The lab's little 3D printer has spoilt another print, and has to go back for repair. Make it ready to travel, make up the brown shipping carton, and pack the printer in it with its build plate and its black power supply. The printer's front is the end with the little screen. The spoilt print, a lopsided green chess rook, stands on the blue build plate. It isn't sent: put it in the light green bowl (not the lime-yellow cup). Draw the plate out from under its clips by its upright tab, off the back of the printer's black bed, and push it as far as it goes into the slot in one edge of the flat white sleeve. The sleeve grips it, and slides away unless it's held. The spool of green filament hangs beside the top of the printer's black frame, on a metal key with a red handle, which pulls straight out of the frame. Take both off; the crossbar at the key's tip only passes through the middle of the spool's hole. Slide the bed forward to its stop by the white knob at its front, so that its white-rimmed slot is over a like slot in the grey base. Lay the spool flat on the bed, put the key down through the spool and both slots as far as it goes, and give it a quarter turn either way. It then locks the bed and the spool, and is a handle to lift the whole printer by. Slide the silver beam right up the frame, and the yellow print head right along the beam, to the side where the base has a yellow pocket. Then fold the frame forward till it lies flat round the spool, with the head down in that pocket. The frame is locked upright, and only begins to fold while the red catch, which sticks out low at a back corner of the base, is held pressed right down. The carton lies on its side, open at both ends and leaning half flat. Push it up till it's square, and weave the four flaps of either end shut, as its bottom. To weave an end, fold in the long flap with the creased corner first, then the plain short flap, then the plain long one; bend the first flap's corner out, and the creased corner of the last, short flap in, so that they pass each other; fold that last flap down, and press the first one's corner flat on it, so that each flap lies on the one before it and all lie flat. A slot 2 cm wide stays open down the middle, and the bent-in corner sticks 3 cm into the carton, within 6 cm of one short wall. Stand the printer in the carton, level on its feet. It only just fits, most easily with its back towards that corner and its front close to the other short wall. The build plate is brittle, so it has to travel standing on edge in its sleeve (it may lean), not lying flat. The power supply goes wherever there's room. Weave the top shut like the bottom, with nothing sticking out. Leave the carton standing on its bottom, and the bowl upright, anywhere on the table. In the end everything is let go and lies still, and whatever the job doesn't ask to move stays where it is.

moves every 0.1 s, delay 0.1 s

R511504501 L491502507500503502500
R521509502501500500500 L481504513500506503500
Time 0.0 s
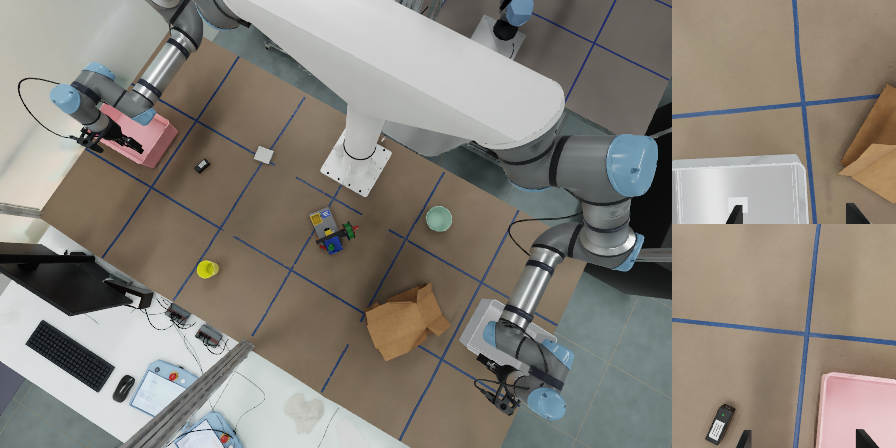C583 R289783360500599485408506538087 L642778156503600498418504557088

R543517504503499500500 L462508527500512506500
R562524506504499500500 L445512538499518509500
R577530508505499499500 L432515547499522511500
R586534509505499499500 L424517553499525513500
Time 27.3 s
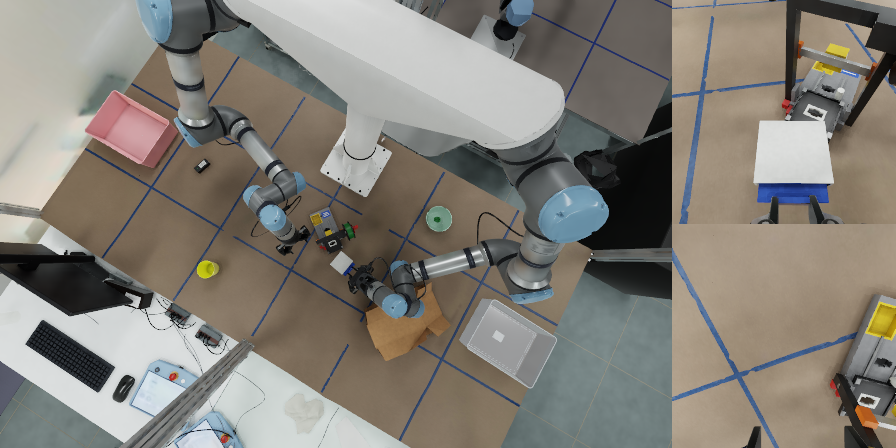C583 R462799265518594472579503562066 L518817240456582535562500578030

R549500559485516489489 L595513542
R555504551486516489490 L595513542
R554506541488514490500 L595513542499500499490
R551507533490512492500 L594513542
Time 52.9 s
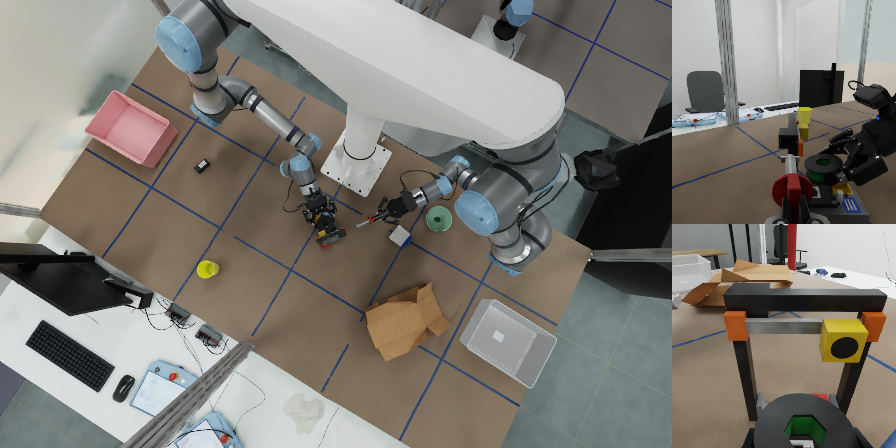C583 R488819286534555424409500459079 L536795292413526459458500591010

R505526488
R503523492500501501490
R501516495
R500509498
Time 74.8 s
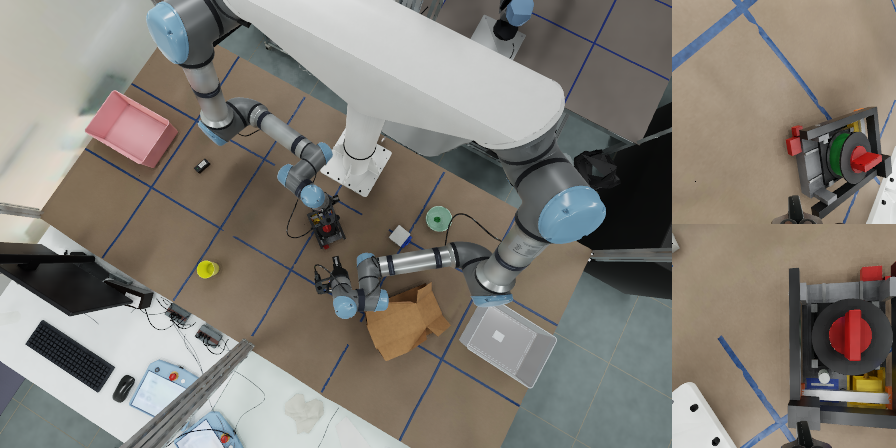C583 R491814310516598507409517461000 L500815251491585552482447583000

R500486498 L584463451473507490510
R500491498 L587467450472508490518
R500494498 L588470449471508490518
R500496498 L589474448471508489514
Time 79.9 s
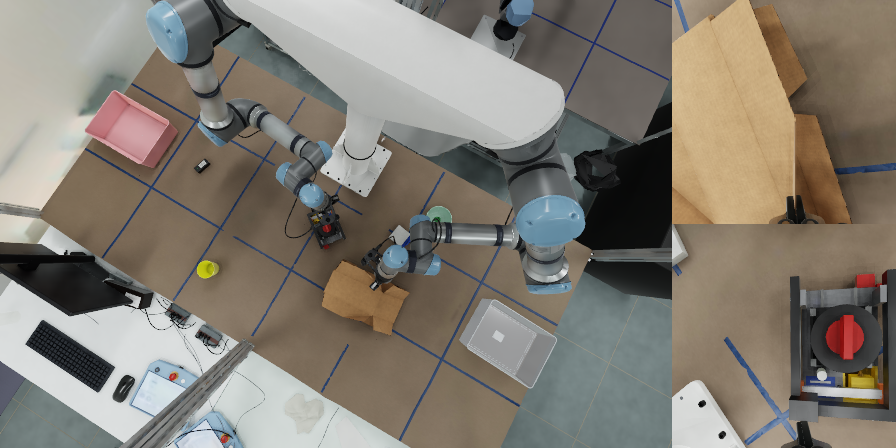C583 R490810309516598507410517461000 L543812225494593463568531566004

L469502513499521500497
L481501508500514500497
L489500505500508500497
L494500503500504500527
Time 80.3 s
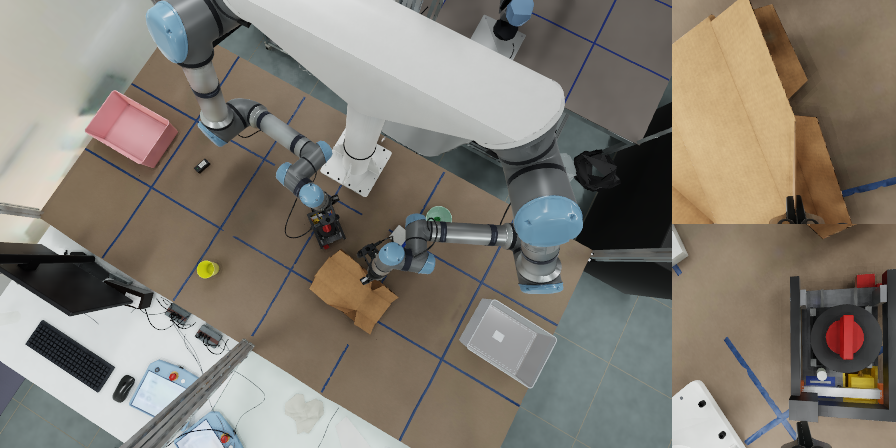C583 R490810309516598507410517461000 L533812229485592465582532547004

L497500502500502500527
L499501501500501500527
L500501501500501500527
L500501501500500500513
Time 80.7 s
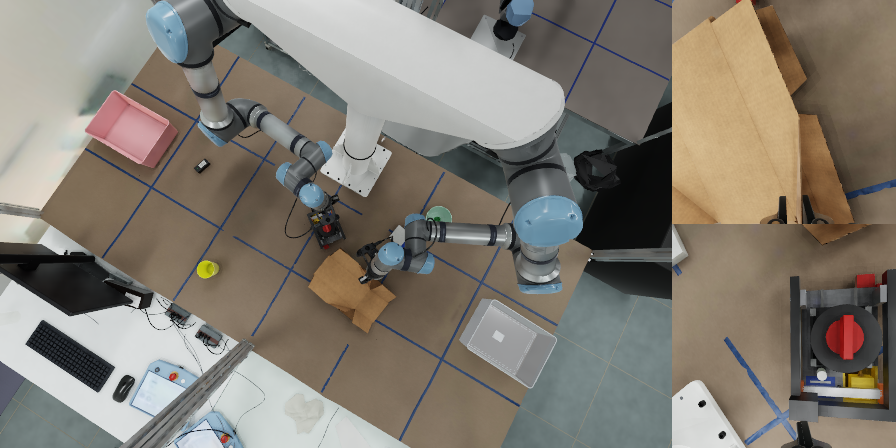C583 R490810309516598507410517461000 L532812229484592466583532545017

hold
hold
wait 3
R497494489499497501500 L502490503
R494489478497495501500 L504479507
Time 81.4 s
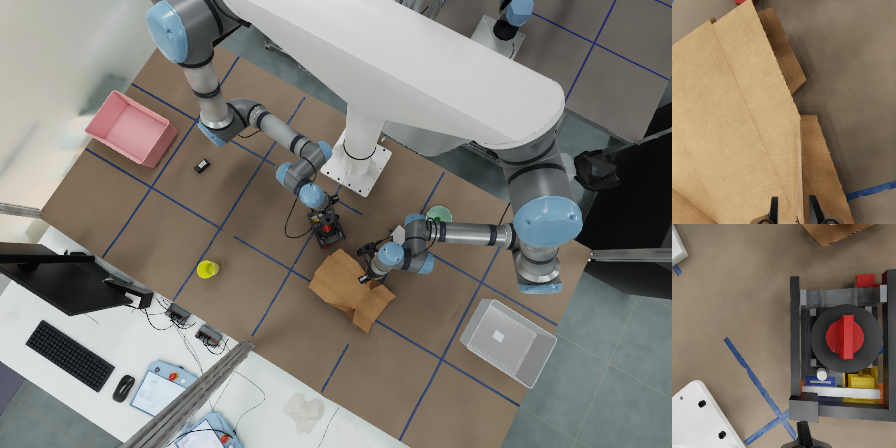C583 R490810309516598507410517461000 L532812229484592466583532545030

R488481457495490501500 L509473505502499500500
R483475440492487501500 L513469502503498500500
R478475424490483500527 L522475486507495499500
R475476413488480500527 L530481472510491498500
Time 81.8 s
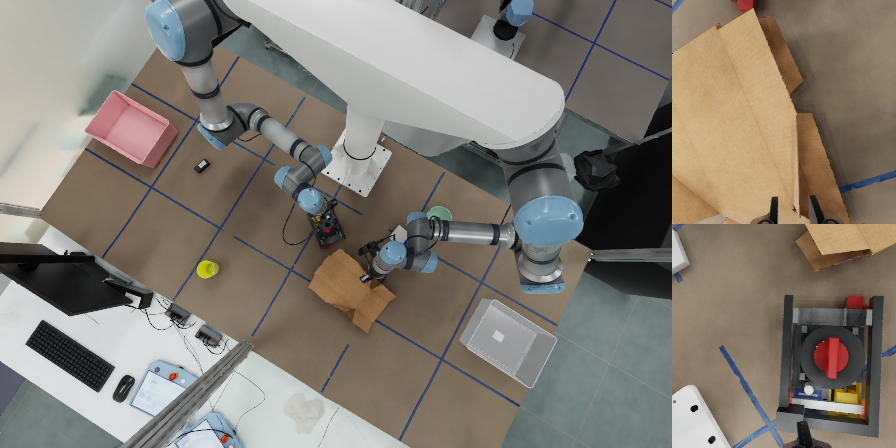C583 R488807301515599504412515454000 L534807230484593466583531547030

R472485404487478500540 L535490456513489497514
R471492399486477501540 L539498444516487497514
R471503401487477501540 L539506435517486497528
R472512405487478501532 L537511429517485497528
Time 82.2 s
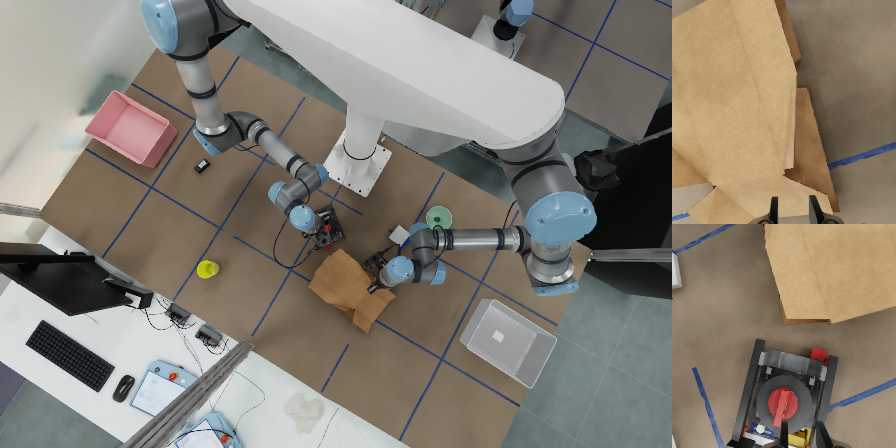C583 R483803282515599498420511440027 L541804223488596473580525555030

R476517418489481501520 L534515426517486497528
R479519430491484500519 L530518424516486497526
R484517447493488500505 L526521424515487497514
R488513461495491500500 L523523424514488498512
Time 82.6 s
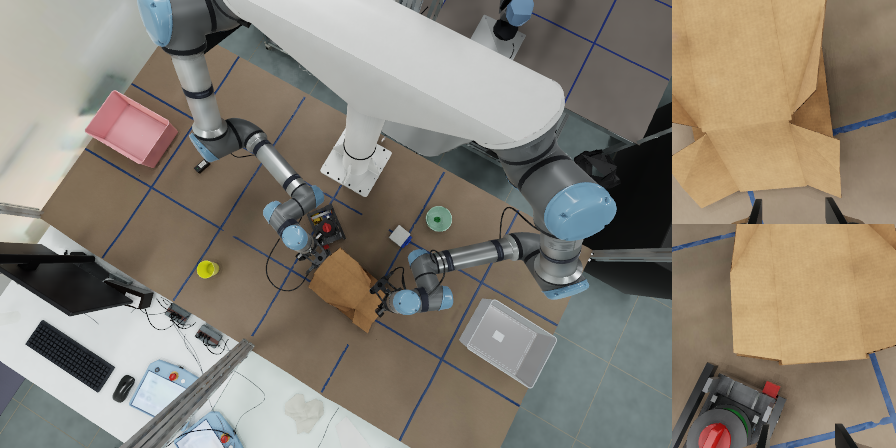C583 R477807259515598490433503426059 L551809204494599488572513568063

R493508474496495500500 L518523431512489498500
R496504484498497500500 L515521437511491499500
R498501491 L511516451508493499500
R499500495 L507512463506495499500
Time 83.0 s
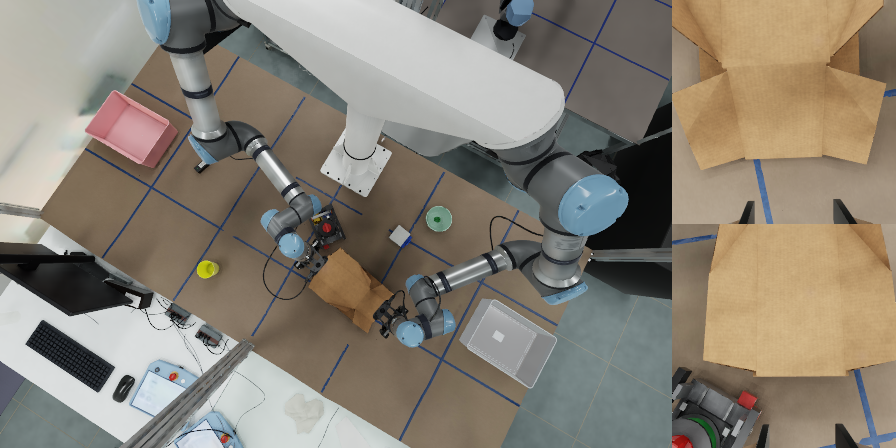C583 R475810252516598488437501422059 L556814189497600497566504575070

R499499497 L504507476504497500500
R500499497 L502504486
R500499498 L500501492
R500499498 L499500496
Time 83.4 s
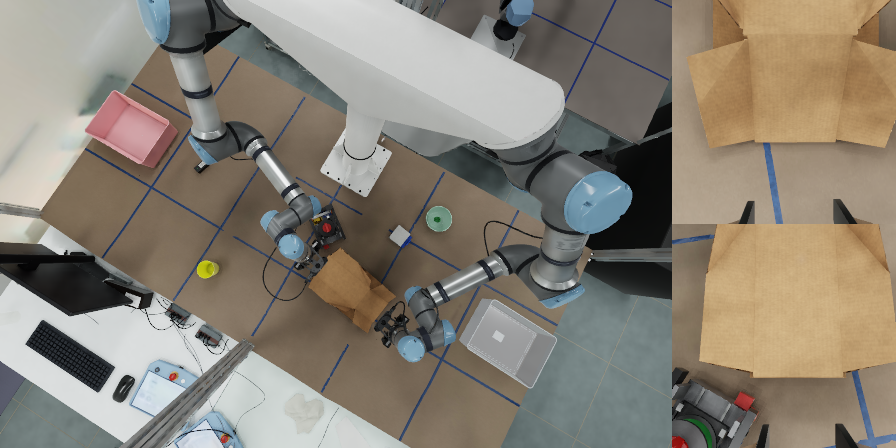C583 R474810251516598488438500422059 L558817181498600502562500578070

L499499498
L498498499
L499498499
L499498499
hold
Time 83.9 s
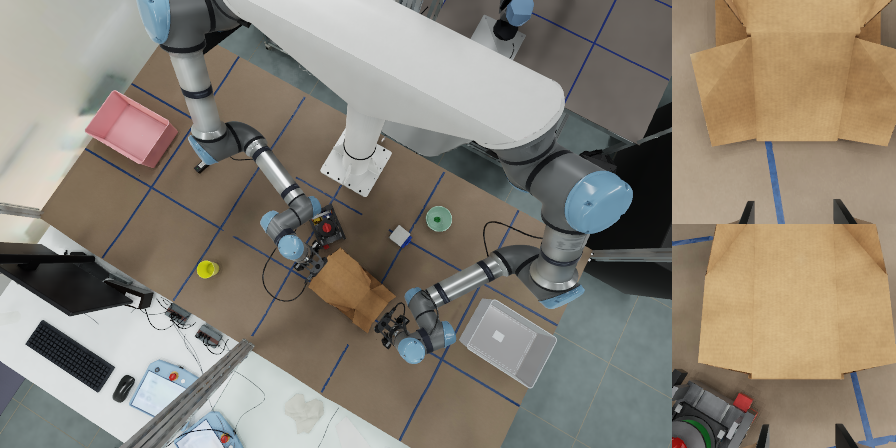C583 R474810251516598487438500422059 L558817180497600502562500578070

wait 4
R503510499 L497511503
R505520497 L495521505
R510536494 L490541509
R515548491 L486556512
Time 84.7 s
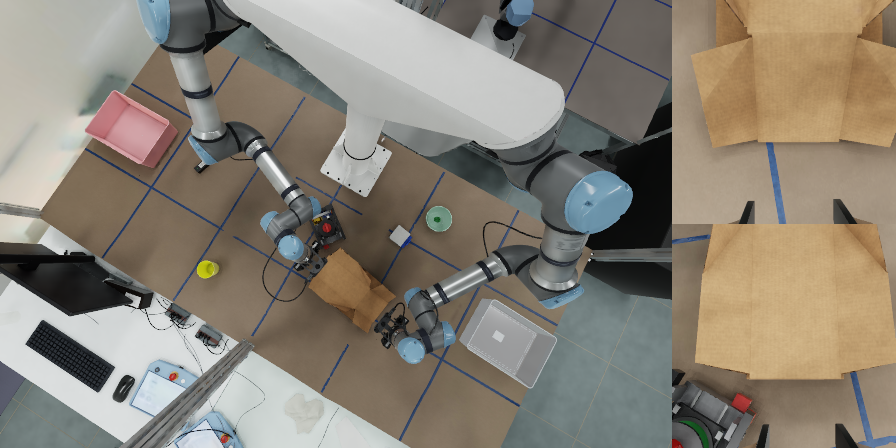C583 R474811250516598487438500422059 L557819180497600502563500578070

R516548490 L485558512
R515544491 L486556512
R514533492 L489545510
R513524493 L491535508
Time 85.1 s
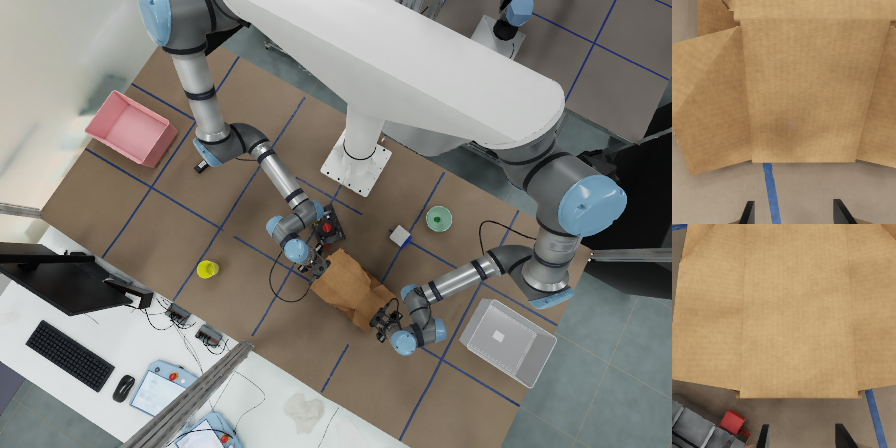C583 R477821248516598487438500422059 L554830182497600502563500578070

R510515495 L494527507
R507509497 L495521506
R508501495500500501500 L497515504
R510495494501500502500 L498510503
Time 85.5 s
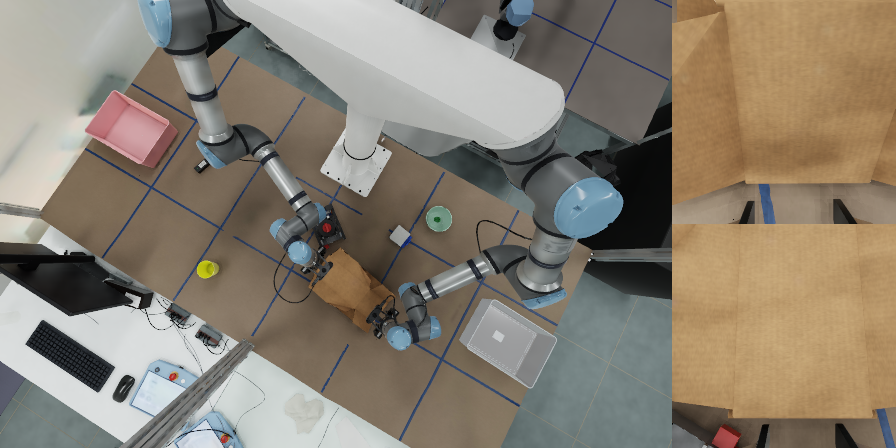C583 R480826246516598487438500422059 L552838184497600502563500578070

R512488492503500504500 L499506502
R512483492504500505500 L499503501
R514478490506500507500 L500501501
R516474488507500508500
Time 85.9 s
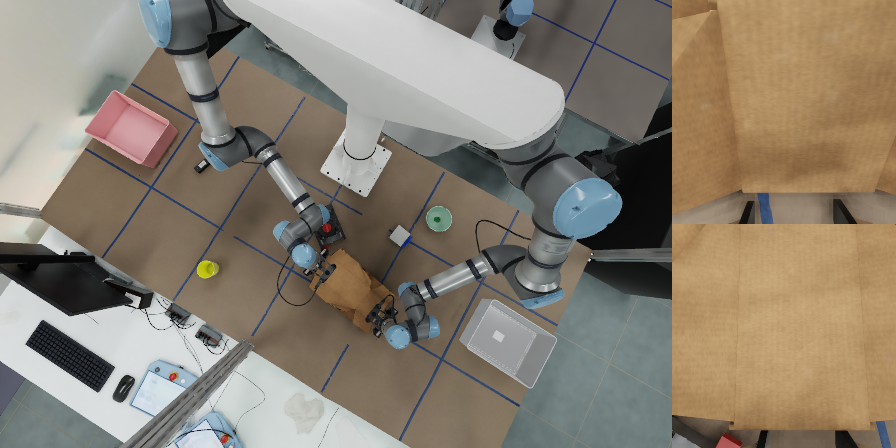C583 R482824245513598489437500422059 L552840184497600502563500578070

R519472485508500509500 L500498501
R522472483508500510500 L500497501
R524473480509500511500 L500496501502500503500
R525476479509500511500 L499496501505500505500
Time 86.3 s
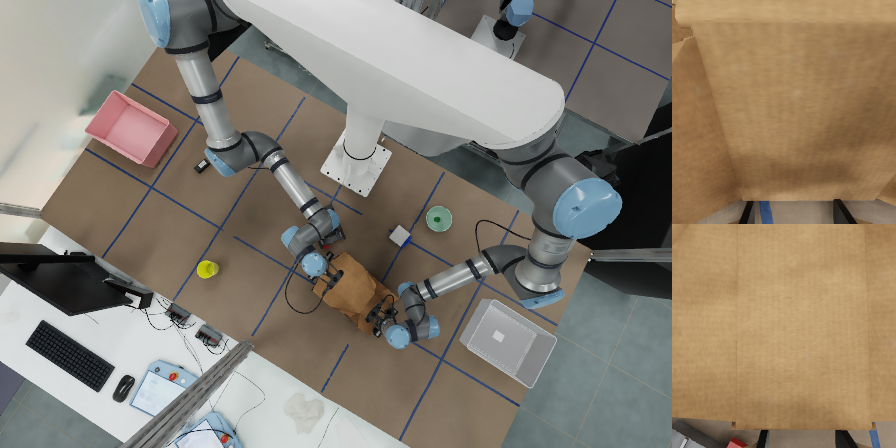C583 R487818241506600495437500422059 L552840184497600502562500578070

R527479479508500510500 L499495501510500512500
R529483479508499509500 L499495500515500518500
R529486479506499507500 L499494501518500522500
R529489479504499504500 L499494501519500524500
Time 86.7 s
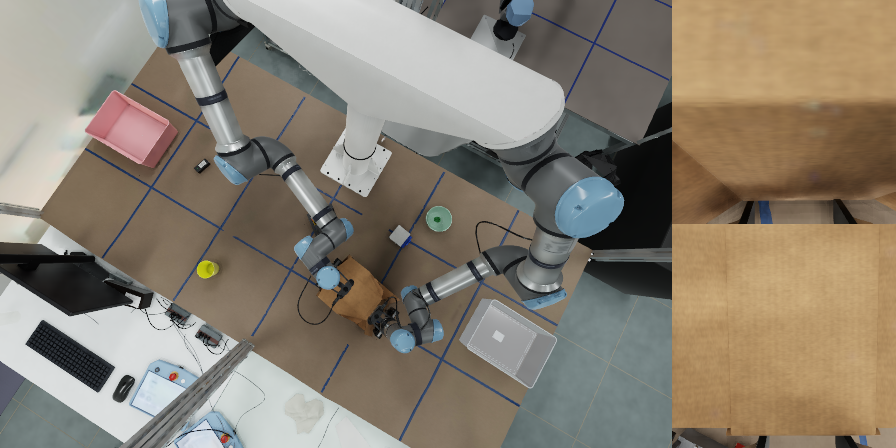C583 R492814236498600501437500422059 L551840185491599507562500578070

R527492480502500503500 L499493501519500523500
R525495482 L500493501518500521500
R521497485 L501493501515500518500
R518498487 L501494501512500515500
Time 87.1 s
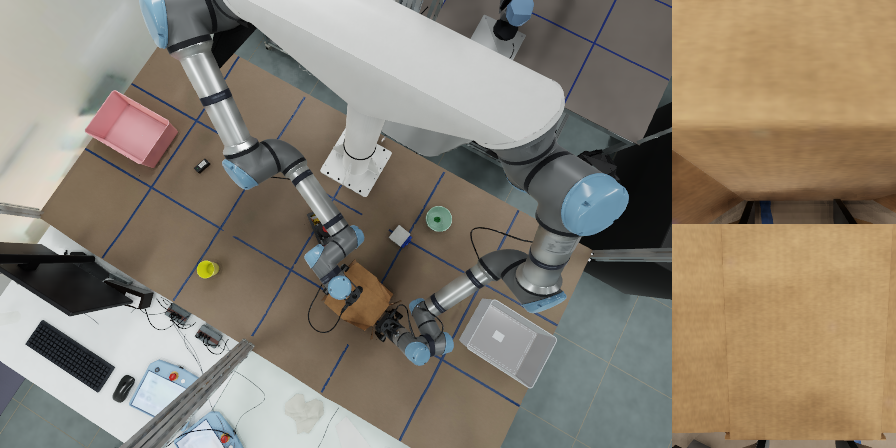C583 R499812231494600505438500422059 L550839185470592524562500578070

R513499491 L501495501508500510500
R509499494 L501496500505500506500
R505499497 L501497500503500503500
R503499499 L501497499
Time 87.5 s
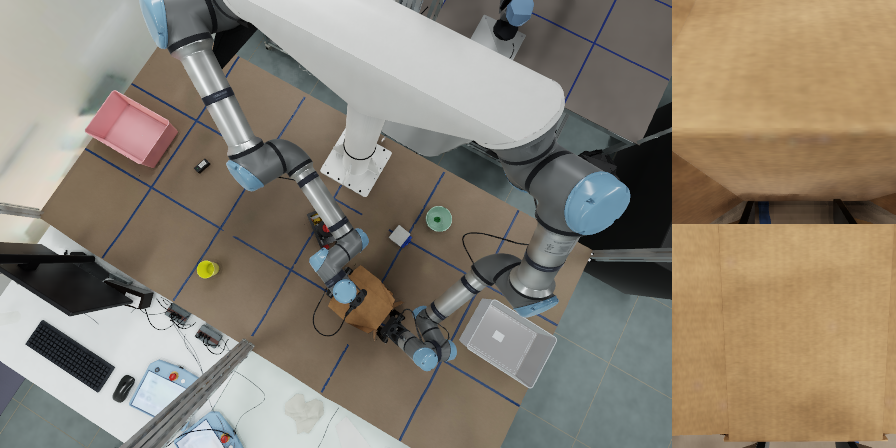C583 R502811229494600505437500422059 L551838186461587531562500578070

R502499500 L500498499
R502499500 L500498499
hold
hold
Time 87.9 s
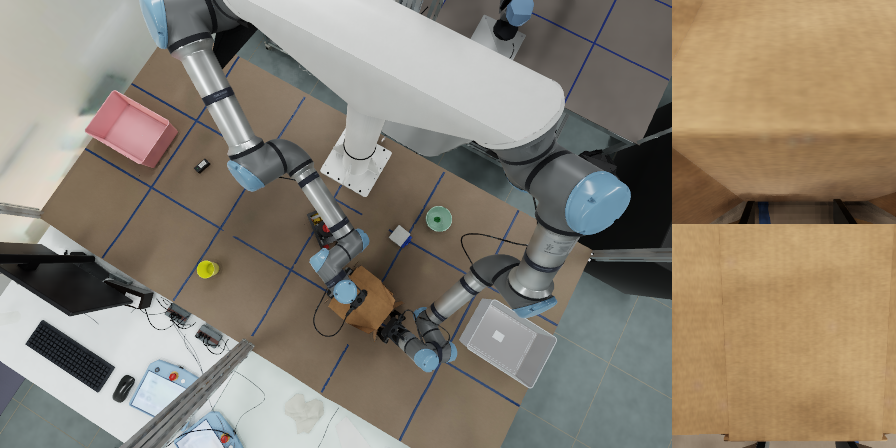C583 R503811228494600504437500422059 L551838186460586532562500578070

R504500498
R506500496
R506500496
R504500496
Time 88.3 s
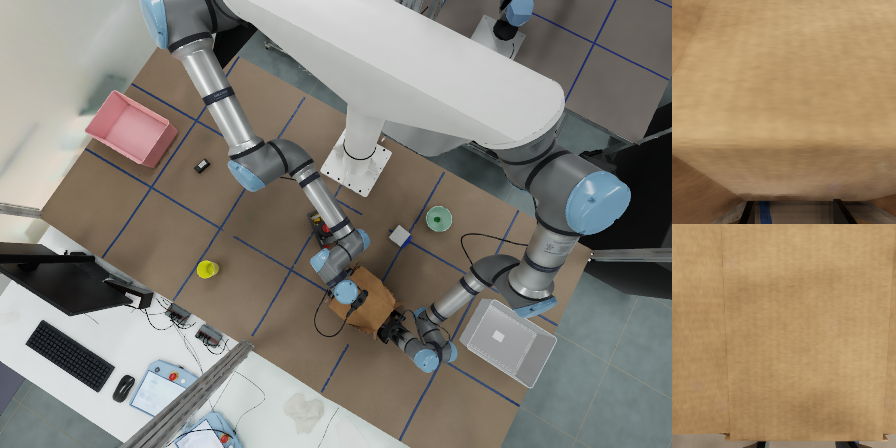C583 R503811228494600504437500422059 L551837185460586532562500578070

R502500498
hold
hold
hold
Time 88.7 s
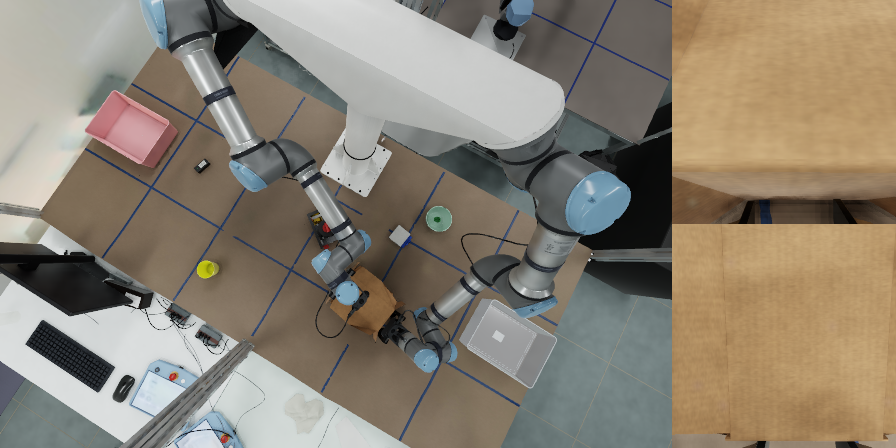C583 R504811227494600504437500422059 L551837185460586532562500578070

hold
R495496504 L505491496
R490491508 L510482492
R489478509 L518472491500497501500
R487468509 L524465489500494502500
R489460505500500499500 L535459493501484504500
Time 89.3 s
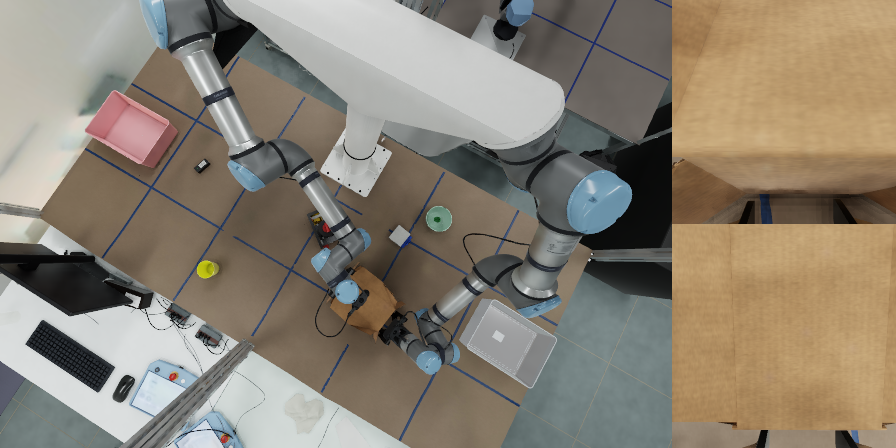C583 R504809229494600504438500422059 L553834184460586532562500579070

R491456503499500498500 L544455497501476506500
R494457501495500493500 L548454503501469508483
R496459498491500489500 L550455507501465509483
R504467491486500483500 L552454516502457511460
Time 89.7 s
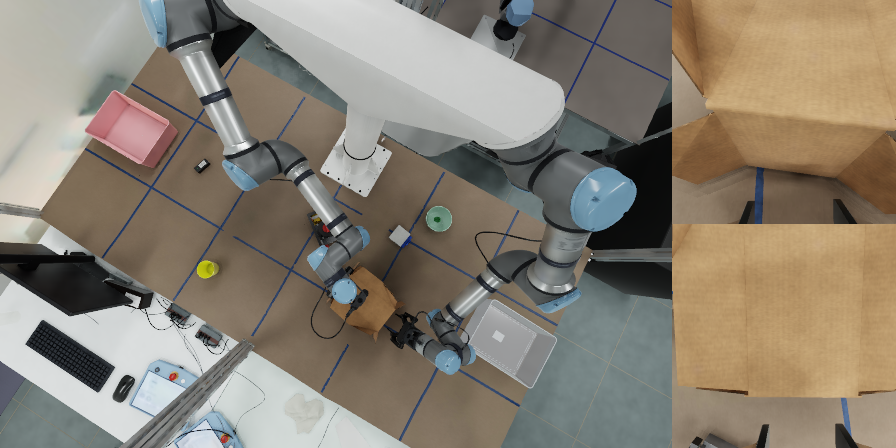C583 R503800229496600504438500422059 L561826183453585526551501586070

R511474484482500478500 L554453524502450513460
R522484475479500475500 L550456534503446514460
R530492469479500474500 L544460542503444515460
R533499467481500476500 L534468542502451514462
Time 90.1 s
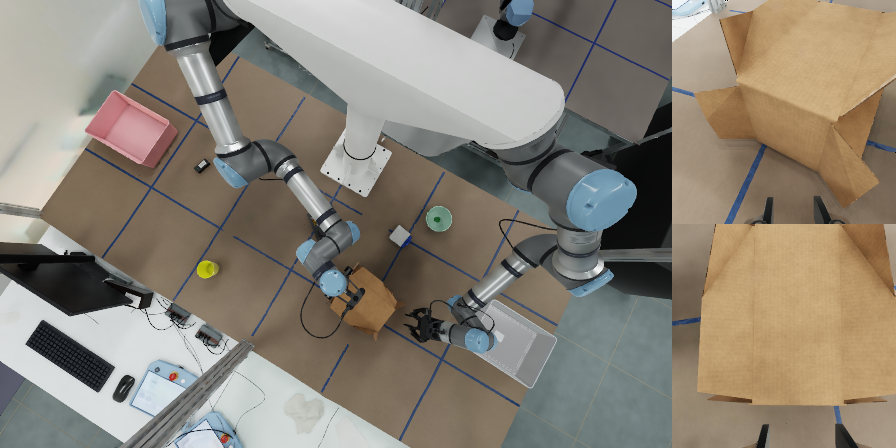C583 R506792226513599489438500422059 L575815189439579503510504599034

R534504466483500479500 L525475540502458512470
R532509468486501483500 L516482532501469509482
R530512470488501486500 L510487524501477507487
R528509476491500489500 L506492515501485504500
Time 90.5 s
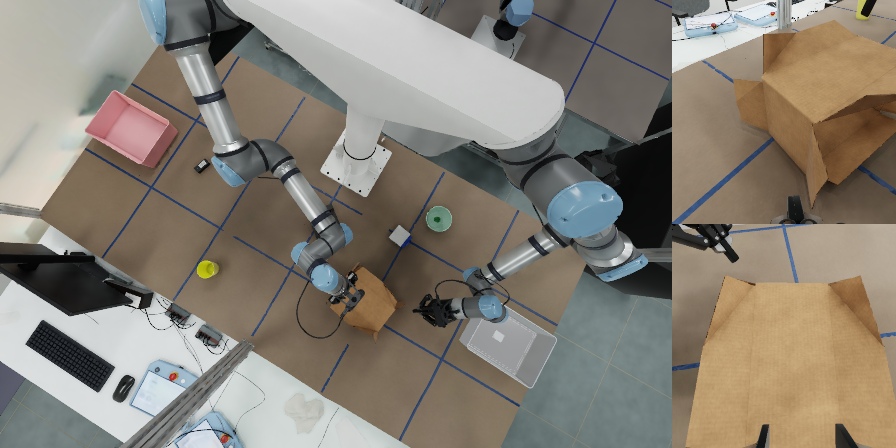C583 R514793218531592475438500422059 L582809198434573481473502596001

R523508481493500492500 L503495509501491503500
R515506488496500495500 L502497505500495501500
R509504493498500497500 L501499502
R504502496
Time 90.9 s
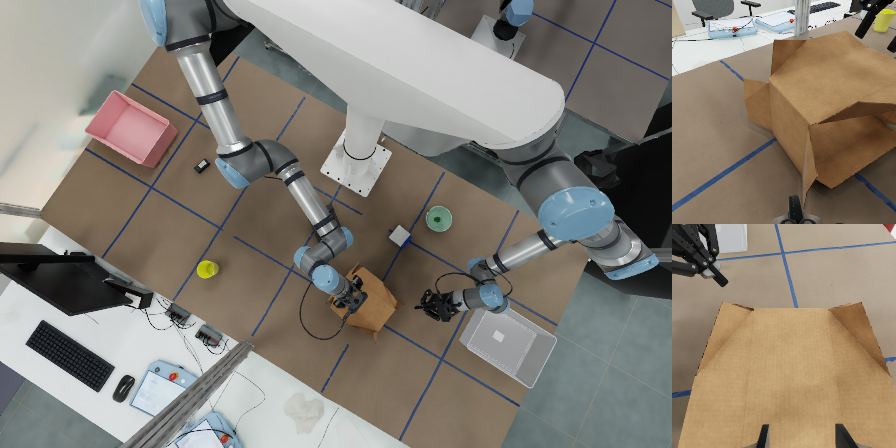C583 R520795213538587470438500422059 L583807201434571475464500593000

R502501498
hold
hold
hold
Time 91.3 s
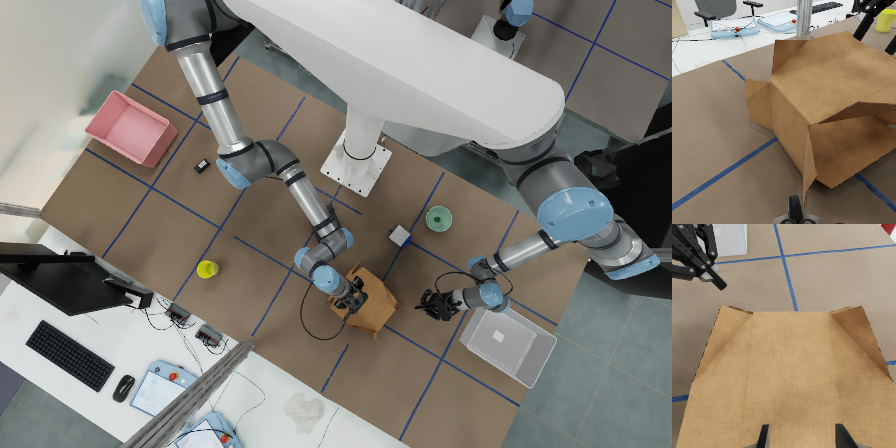C583 R521795212539587469438500422059 L583807201435571474463500593000

hold
R502508499
R504515497
R506520496
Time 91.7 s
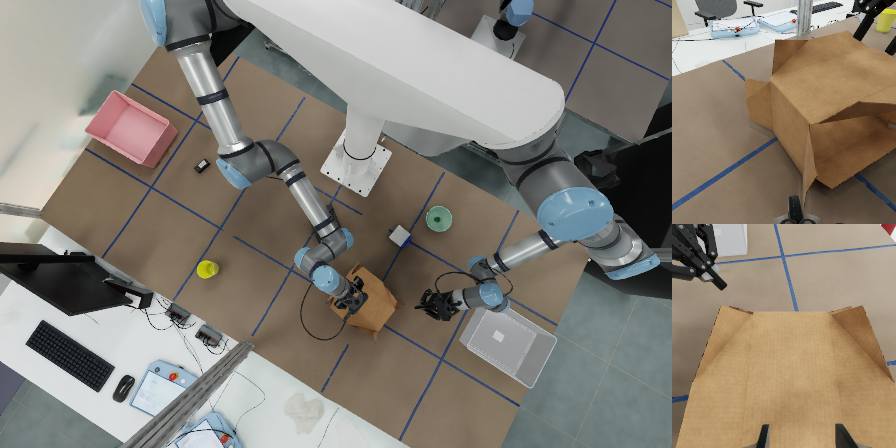C583 R521795212539587469438500422059 L583807201435571474463501593000

R506523496
R505520496
R503517498
R502511499
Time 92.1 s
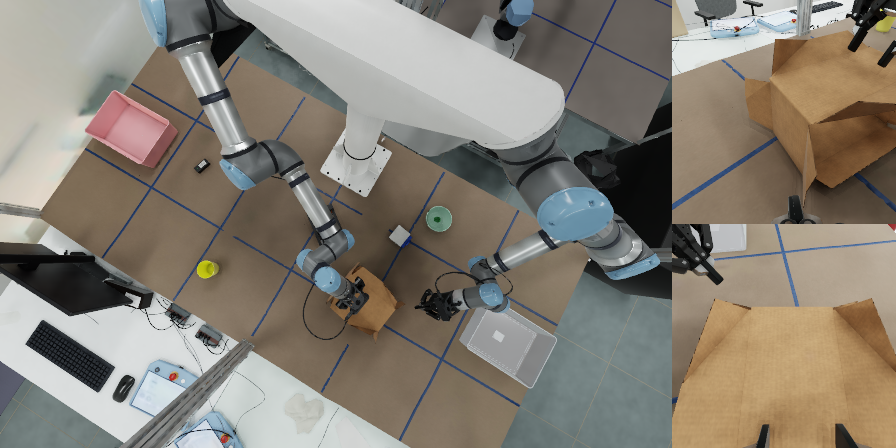C583 R523800211539587469438500422059 L583807201435571474463500593000

R501507499
R500504500
R500502500
hold
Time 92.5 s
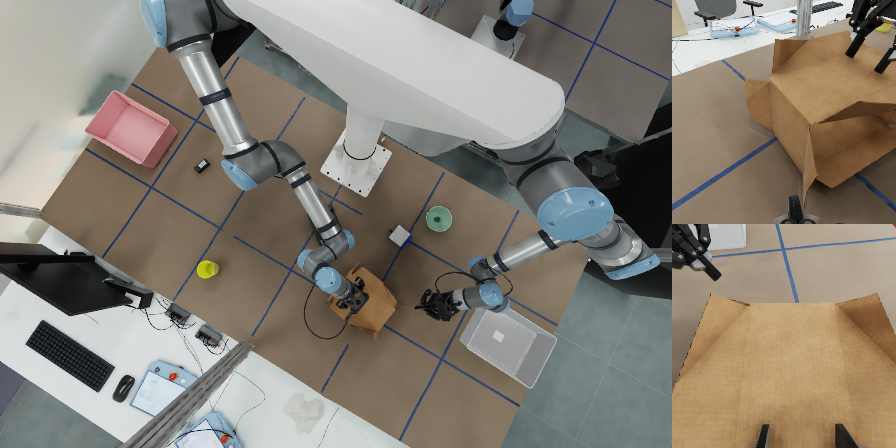C583 R523803211539587469438500422059 L583807201435571474463500593000

hold
hold
R500501500
R500502500
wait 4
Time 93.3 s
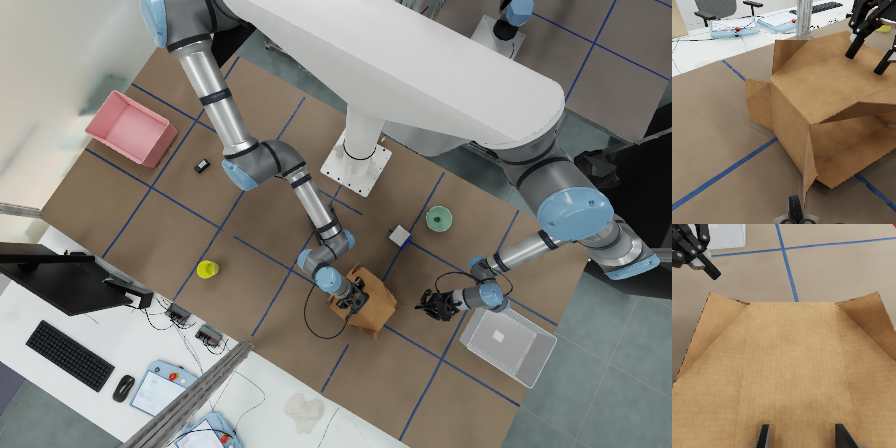C583 R523803211539587469438500422059 L583807201435571474463501593000

hold
R500502500
hold
hold
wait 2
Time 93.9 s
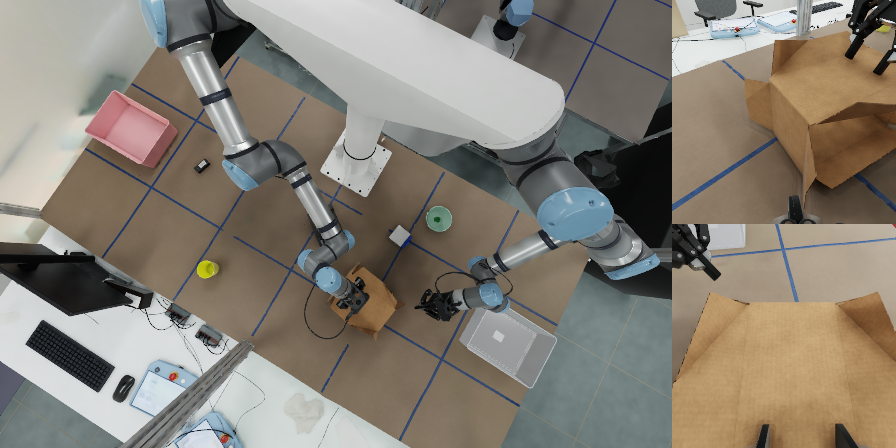C583 R523803210539587469438500422059 L583807201435571474463501593000

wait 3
R499501501
hold
R499501501
R499501501
R499501501
R498501500
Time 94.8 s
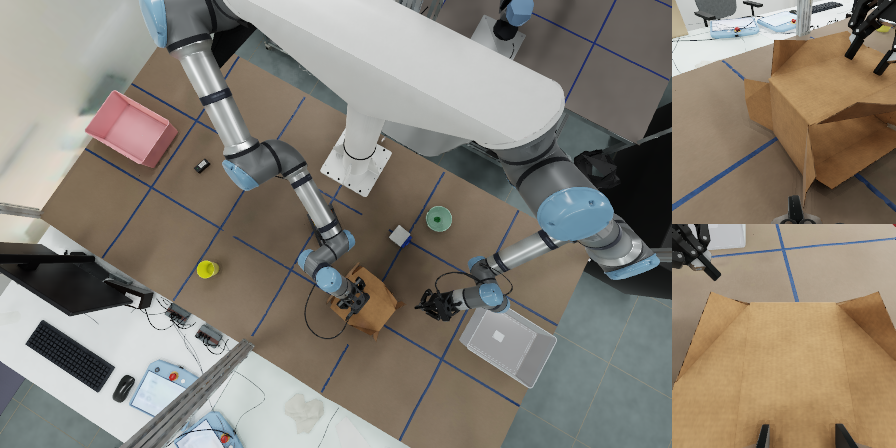C583 R523803211539587469438500422059 L583807201435571474463501593000

R498501500
R499501500 L493508494
L486517488
L478526481
L473532477
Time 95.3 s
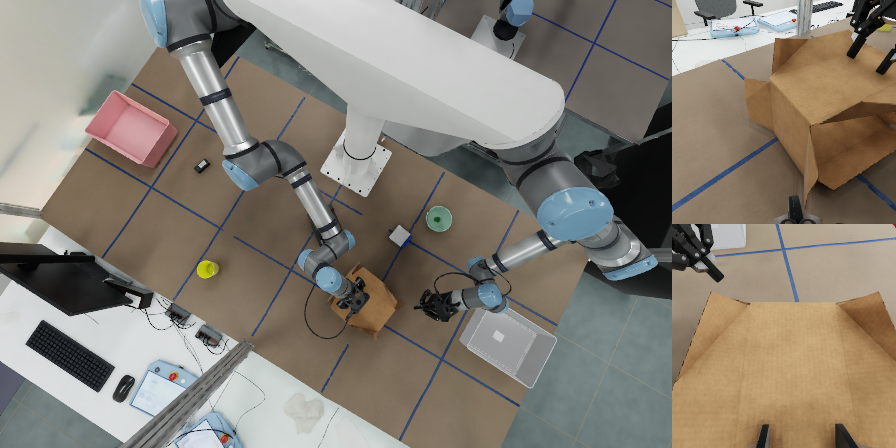C583 R523803211539587469438500422059 L582809200435571474463501593000

L471533479
L472532482
L476525495
L480520507
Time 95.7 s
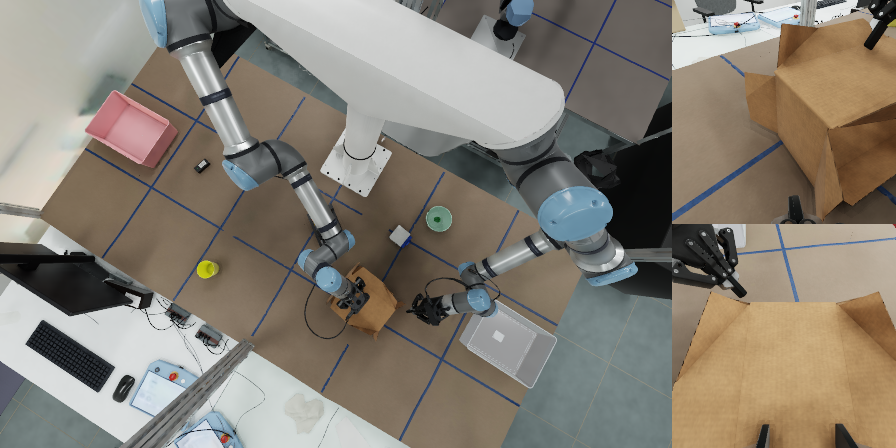C583 R523803211539587469438500422059 L576816196435571474463500593000

L484512523
L488507535
L487503538
L487501538
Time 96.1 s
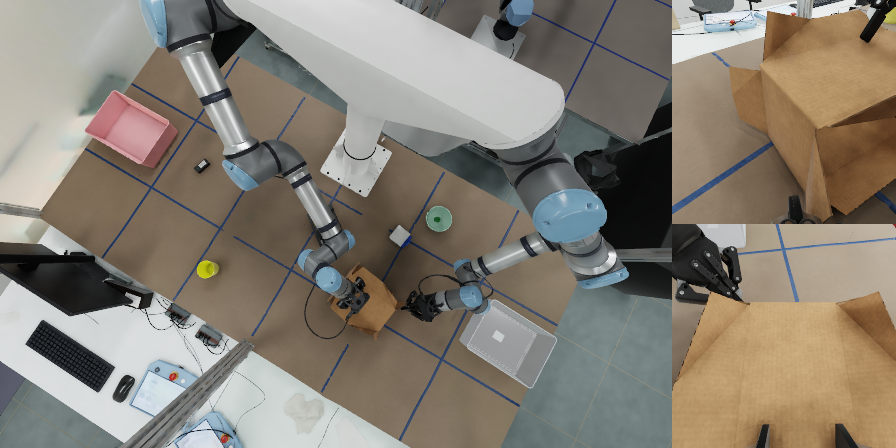C583 R523803211539587469438500422059 L571820199435571474463500593000

L490498528
L494495518
L498487511
L500480507
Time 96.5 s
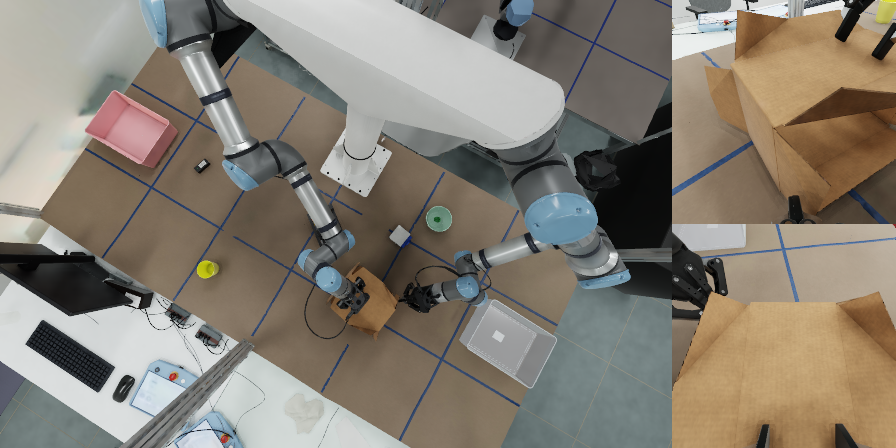C583 R523803211539587469438500422059 L568820207435571474463500593000

L500473506
L499469506
L493474506
L487480507
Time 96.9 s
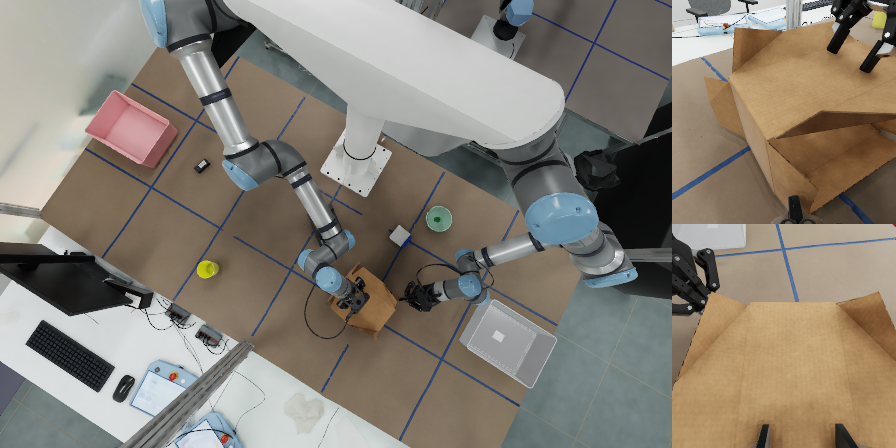C583 R523803211539587469438500422059 L568814208435571474463500593000

L477489510
L469495512
L467503508
L467508504
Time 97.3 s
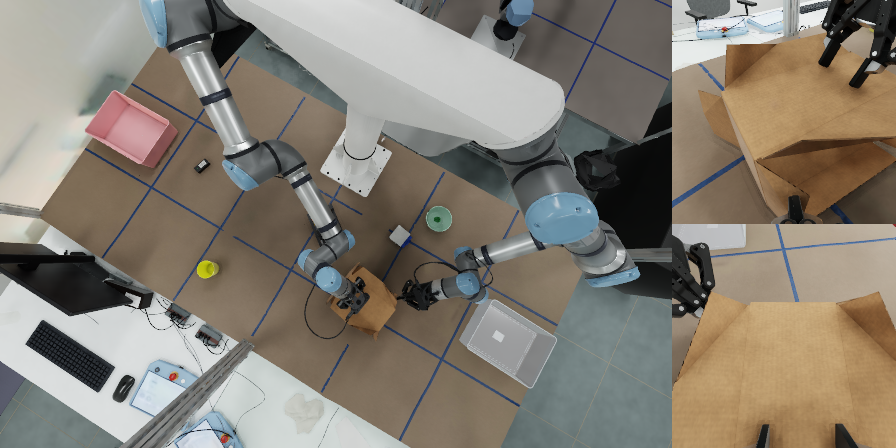C583 R523803211539587469438500422059 L564811210435571474463500593000

L475511498
L483513494
L496504500
L506494508
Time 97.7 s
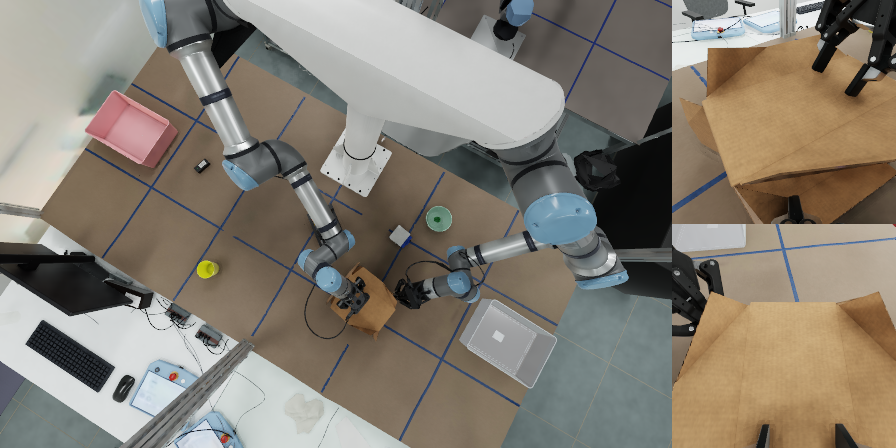C583 R523803211539587469438500422059 L558813211435571474463500593000

L513479511500497502500
L518466513499493504500
L522454511498489506500
L524444508497485507500
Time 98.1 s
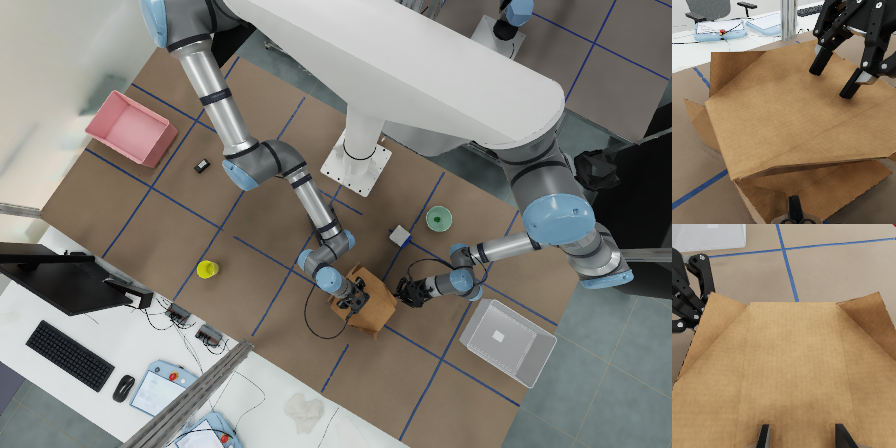C583 R523803211539587469438500422059 L559811213434570473462500593000

L519451504497486507500
L513460501497487506500
L502478496498491504500
L492492492499494502500
